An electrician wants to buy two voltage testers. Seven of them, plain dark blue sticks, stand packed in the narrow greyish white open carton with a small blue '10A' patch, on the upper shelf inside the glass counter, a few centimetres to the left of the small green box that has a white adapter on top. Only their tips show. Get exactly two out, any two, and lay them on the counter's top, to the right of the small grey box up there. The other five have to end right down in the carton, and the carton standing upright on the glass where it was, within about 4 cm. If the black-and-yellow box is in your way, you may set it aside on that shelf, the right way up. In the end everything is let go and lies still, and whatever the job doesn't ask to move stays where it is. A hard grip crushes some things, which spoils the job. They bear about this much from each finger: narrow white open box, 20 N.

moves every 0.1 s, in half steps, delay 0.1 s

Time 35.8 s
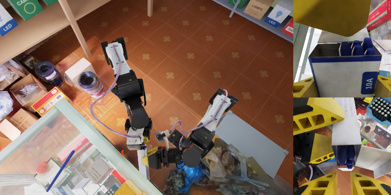C566 R491675281516580442402518497015 L490680267402518496516592536058

R505496492
R501494494
R501492497
R500492500
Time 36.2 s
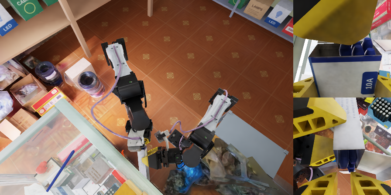C566 R492676280517580442402518497015 L490680267402518496516592536058

R500494500
hold
hold
hold
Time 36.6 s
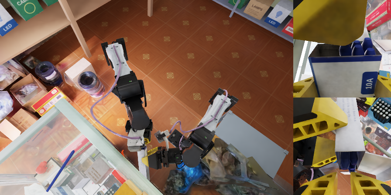C566 R492675279517579442402519497015 L490680267402518496516592536058

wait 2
R499502496
R499504491
R500506486
R502508482
R503506486
R503504491
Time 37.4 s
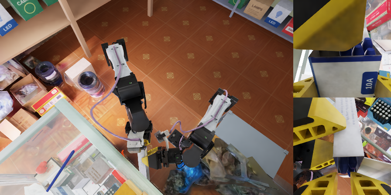C566 R491676278517580442402518497015 L490680267402518496516592536058

R501500494
R501500494
R499500496
R502500496
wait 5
R501502497500500500495
R499502498500500500495
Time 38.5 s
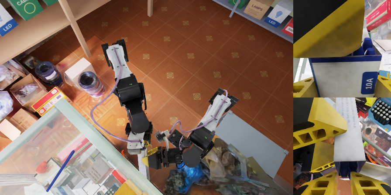C566 R492676277517579442402519497014 L490680267402518496516592536058

R500500500500500500494
R500500500500500500495
R500500500500500500495
R500500500500500500495
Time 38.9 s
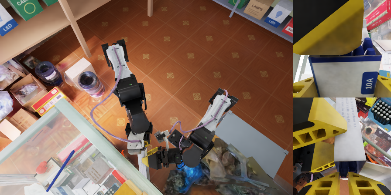C566 R492676277517579442402519497009 L490680267402518496516592536058

R500500500500500500495
R500500500500500500505
hold
R498492516
R495486529
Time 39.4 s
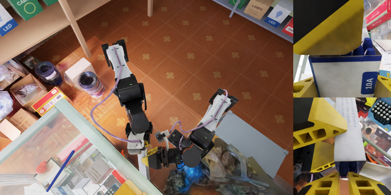C566 R492676277517579442402519497009 L490680267402518496516592536058

R493482538
R492482539
R491478542
R492480543
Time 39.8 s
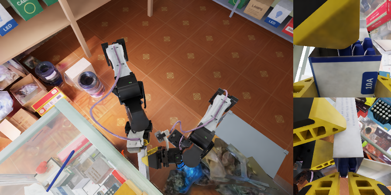C566 R491675279517579442402519497009 L490680268402518497516592536058

R494482542
R494480542
R493480540
R492480539
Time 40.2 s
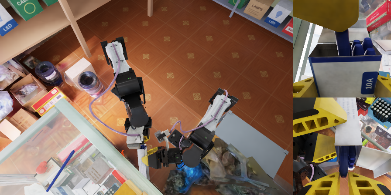C566 R491673282518579442402519496009 L490680268402518497516592536058

R492480539
R493484533
R492486529
R492490524
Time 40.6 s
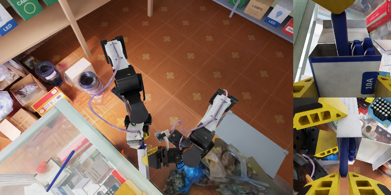C566 R491672284518579442402519495009 L490680268402518497516592536058

R493490522
R493490522
R493490522
R493490519
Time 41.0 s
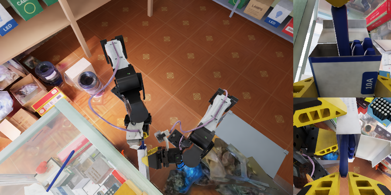C566 R491672285518580442402519496009 L490680267402518496516592536058

R496494512
R498500504
hold
hold
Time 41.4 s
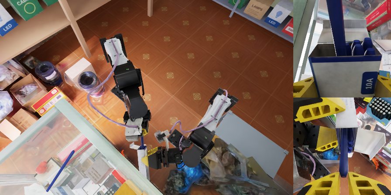C566 R490670287518579441402519496009 L490680267402518496516592536058

R499504498
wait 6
R496492519
R495482539
R489468564
R484456582
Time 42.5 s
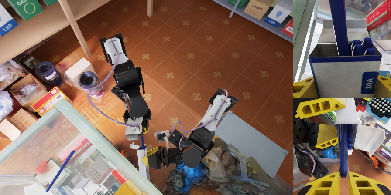C566 R490670289517580443402518497009 L490680267402518496516592536058

R483448587
R478448588496502498500
R475454583496504498500
R473460575498504497500
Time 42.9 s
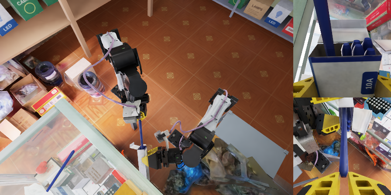C566 R488661302518578440402519496009 L490680267402518496516592536058

R459456558490508492500 L495508496504492502500
R443450542481512489500 L490514495507484507500
R446454528478512488500 L488516493510482508500
R452448529472510490500 L486516485513472513500
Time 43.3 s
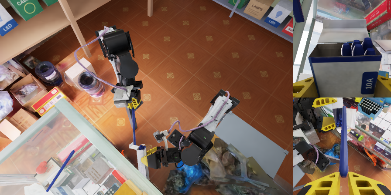C566 R480654310515574434403522502009 L489683268402518494515592538058

R463442531468504492500 L484512475514462517500
R472448523471502495500 L486508475512464518500
R469438518466504498500 L485506467514456522500
R465430513462506503500 L484504458516450525500
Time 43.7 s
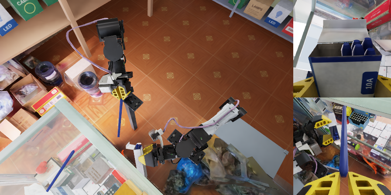C566 R471647317511564424404526509009 L486688269402515486508589545058

R475444502467504505500 L489496464511458521500
R475452476472504509500 L491494461512456523500
R467456452475506514500 L489488454513452527500
R465462446480508513500 L486496464512458526500
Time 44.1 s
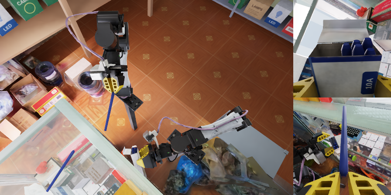C566 R464640319501554416405526515009 L483692267405511471495586550058

R466472429487506516500 L485500467514460525500
R467482419491504515500 L487490461514458529500
R458488410494508516500 L484484465514460532500
R448492410496510517500 L480484465517460534500
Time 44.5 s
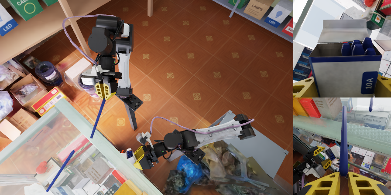C566 R457638310492552415405521522009 L479698264410510458484583554058

R443496413496512517500 L478482466518462536500
R438498419496514517500 L478480466518462538500
R437498424495514518500 L474478467519464540500
R432502425498514518500 L468476469521468544500
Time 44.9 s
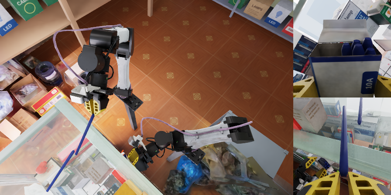C566 R449641297482555419406514531009 L473702261417510445472577557058

R431502430496514519500 L463474469521470544500
R426504434498514518500 L449460469523476550500
R424508435498512518500 L435448470525480553500
R424510438499512517500 L428448470525484553500
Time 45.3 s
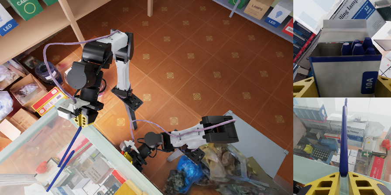C566 R438644287471556423409507540009 L466708257424510436459570559058

R437514448498508516500 L424454471525488550500
R451516458497506514500 L422462465528490546500
R461518466496504512500 L419470464528492544500
R473508473495500510500 L442472473521496536500
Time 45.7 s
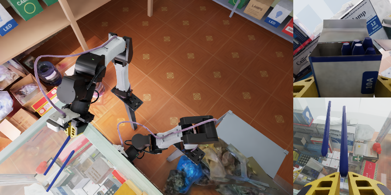C566 R429649281463557427411502546009 L453706254426506433446554564058

R476508475494500509500 L440478477521498532500
R483510478494498506500 L434482476522498531500
R484516479493498504500 L415484472525500534500
R489510483493496504500 L434488479520500527500
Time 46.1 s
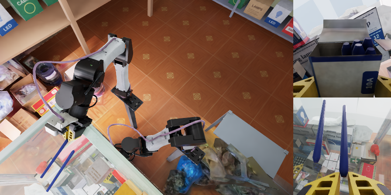C566 R426652278461557427412500547009 L442705250428503431438540567058

R492504488495496503500 L436494479521502525500
R498502494498496504500 L431494475522502526500
R501502497 L414496470526502529500
R499502496 L435502478520502520500
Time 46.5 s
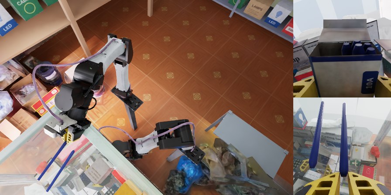C566 R425653277460555427412500548009 L431704246428501431433525570058

R498502497 L438512481522502519500
L434520479522502519500
L420522473524500522500
L443542478520500516500
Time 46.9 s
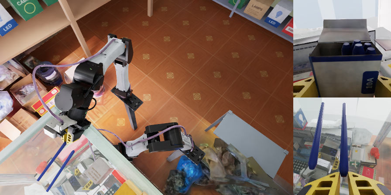C566 R425653277460554426412499547009 L420705244427501431432511572058

L467554486514500510500
L485556491509502506500
L489536490505500508500
L492518491502500511500
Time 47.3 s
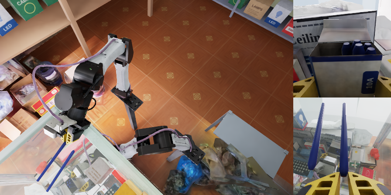C566 R425653277460554426412499547009 L414715242428505431431506573058

L493506493502500513500
L495506492500500512500
L496508493499500510500
L496508493499500510500
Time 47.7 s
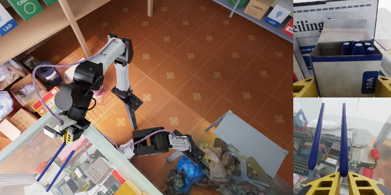C566 R425653277460554426411499547009 L414719242428504431431504573058

L496508493499500510500
L496510493500500507500
L496510493500500507500
L497506492
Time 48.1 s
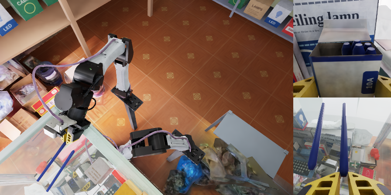C566 R425653277460554426411499546009 L414721242427503431431503573058

L497506492
L497506492
L497506492
L497506492
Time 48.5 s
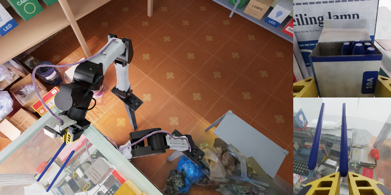C566 R425653277460554426411499546009 L414721242427502431431502573058

L497506495
L498506497
L499504498
L498504501
